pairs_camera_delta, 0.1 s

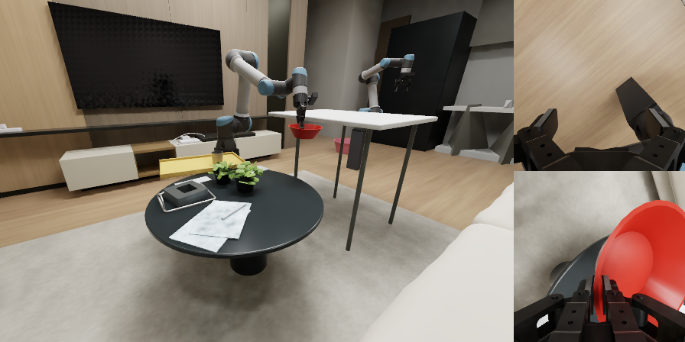R 224 -231 1057, 0 99 -15, 2 -15 -99, 7. L 1380 -770 2004, -1 93 37, -99 -5 11, 85. Camera 838, 0 -94 -34

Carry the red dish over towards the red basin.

R: position x=+9 y=-111 z=+38 rotation rx=-0.1 ry=-9.1 rz=-3.5 grip=-7 | L: position x=+0 y=+0 z=+0
